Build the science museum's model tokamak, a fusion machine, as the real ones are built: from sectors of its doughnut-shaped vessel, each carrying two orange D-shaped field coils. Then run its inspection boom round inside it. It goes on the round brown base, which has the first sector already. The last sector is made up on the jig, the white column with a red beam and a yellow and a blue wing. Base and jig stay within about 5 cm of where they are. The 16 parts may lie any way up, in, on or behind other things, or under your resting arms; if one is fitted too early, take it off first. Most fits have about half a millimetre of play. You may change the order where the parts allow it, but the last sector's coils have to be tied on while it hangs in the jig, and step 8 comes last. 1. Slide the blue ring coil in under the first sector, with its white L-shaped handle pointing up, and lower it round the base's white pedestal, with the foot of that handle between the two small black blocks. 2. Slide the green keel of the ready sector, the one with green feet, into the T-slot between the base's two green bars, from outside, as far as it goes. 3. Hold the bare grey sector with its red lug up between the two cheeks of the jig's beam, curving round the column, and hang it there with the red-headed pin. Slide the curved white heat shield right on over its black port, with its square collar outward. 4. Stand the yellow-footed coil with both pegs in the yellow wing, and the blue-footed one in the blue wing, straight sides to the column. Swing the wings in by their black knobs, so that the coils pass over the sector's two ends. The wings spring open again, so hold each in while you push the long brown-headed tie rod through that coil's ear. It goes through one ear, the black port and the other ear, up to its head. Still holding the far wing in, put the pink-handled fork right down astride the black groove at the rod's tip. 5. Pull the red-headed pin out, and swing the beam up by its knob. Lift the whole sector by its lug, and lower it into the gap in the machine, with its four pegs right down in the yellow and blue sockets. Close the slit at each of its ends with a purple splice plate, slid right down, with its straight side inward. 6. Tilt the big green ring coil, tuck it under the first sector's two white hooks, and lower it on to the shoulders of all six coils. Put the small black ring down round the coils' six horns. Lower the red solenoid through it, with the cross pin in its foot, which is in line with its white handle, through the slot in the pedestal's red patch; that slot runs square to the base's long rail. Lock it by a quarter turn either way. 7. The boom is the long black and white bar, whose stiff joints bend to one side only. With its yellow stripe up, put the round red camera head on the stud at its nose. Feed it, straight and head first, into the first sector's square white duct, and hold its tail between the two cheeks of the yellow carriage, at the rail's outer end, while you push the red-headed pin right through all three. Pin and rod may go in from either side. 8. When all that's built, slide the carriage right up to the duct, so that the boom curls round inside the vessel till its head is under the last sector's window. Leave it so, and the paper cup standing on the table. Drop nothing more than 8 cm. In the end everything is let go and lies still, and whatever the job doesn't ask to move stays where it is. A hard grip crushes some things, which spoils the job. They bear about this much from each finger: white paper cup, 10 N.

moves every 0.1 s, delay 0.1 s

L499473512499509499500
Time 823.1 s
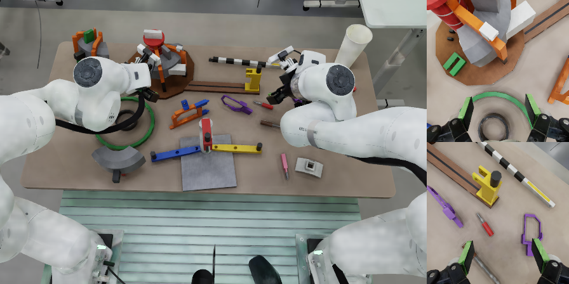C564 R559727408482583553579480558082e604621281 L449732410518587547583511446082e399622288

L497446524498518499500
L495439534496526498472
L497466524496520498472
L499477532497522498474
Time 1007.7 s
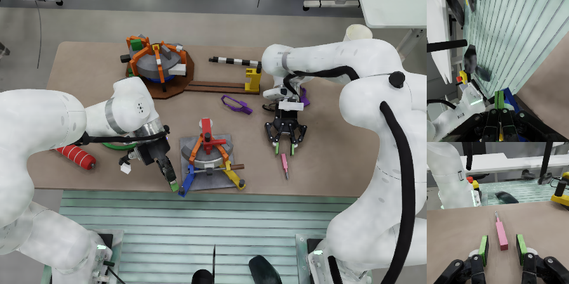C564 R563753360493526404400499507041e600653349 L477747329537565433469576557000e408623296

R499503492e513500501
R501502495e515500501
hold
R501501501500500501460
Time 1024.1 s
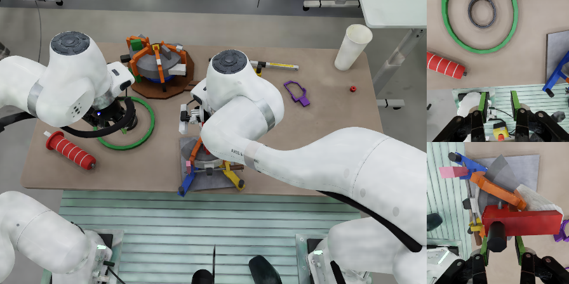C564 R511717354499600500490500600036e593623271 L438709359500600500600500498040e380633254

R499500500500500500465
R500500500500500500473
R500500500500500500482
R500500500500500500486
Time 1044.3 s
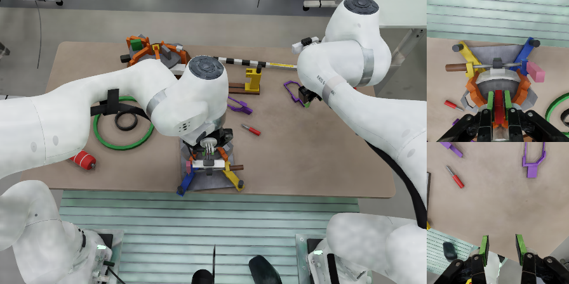C564 R577709383500600500587500550040e595623267 L501720348501600494401500489016e401622292

L500500500500500500486
L500500500500500500486
L500500500500500500486
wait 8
L500496500
L500491500
L500487500
L500485499
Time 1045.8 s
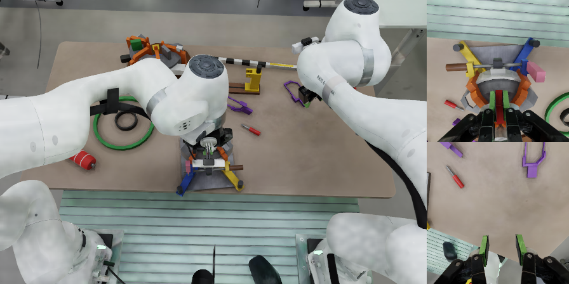C564 R577709383500600500587500550040e595623267 L501718348501600494401500489013e401622291

L501481490
L502478481
L496470474
L488468473
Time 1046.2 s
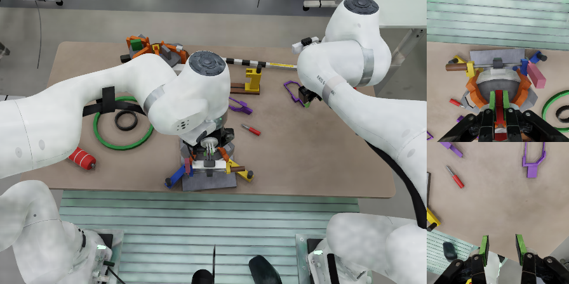C564 R577709383500600500587500550040e595623267 L501711343501600494401500490013e397623289

L469462478
L455458481
L443457495500490500490
L442459508500480500490
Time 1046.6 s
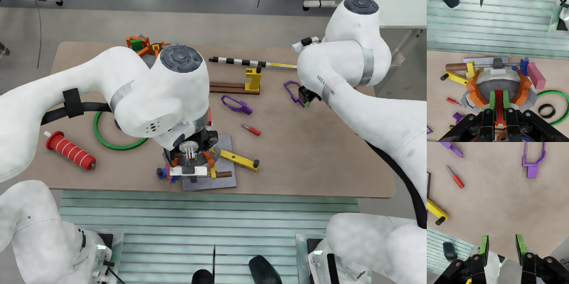C564 R577709383500600500587500550040e595623267 L488695335501600494401500486013e384625281

L447465525500471500490
L452467533501466500490
L459470545500462500490
L464472551499461499490
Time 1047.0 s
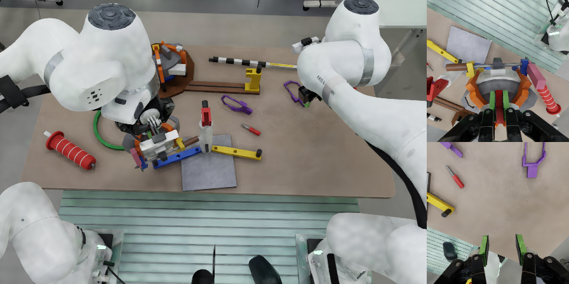C564 R577709383500600500587500550040e595623267 L466681345504600495417501445013e375629272

L473477560497461498490
L478479563497461497490
L486482565497463495490
L490483566498463493490
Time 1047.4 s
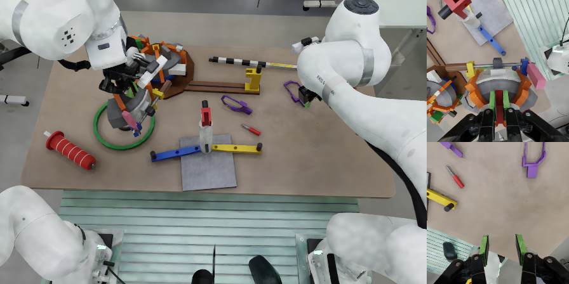C564 R577709383500600500587500550040e595623267 L454672370511599495461500408013e383626274

L495486568499464492490
L498488569500465492490
L502490569501465492490
L503491570502466491490
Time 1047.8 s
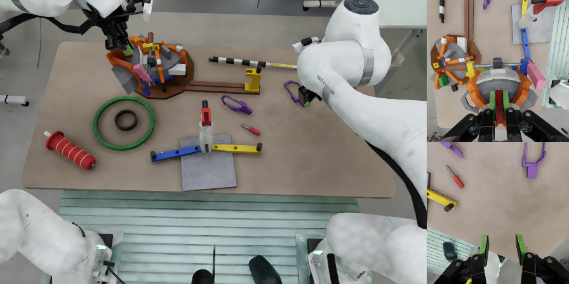C564 R577709383500600500587500550040e595623267 L451667398522597503514500401013e393623286

L506493571503467491490
L508496570504467492490
L511498570505468494490
L512500570506468494490
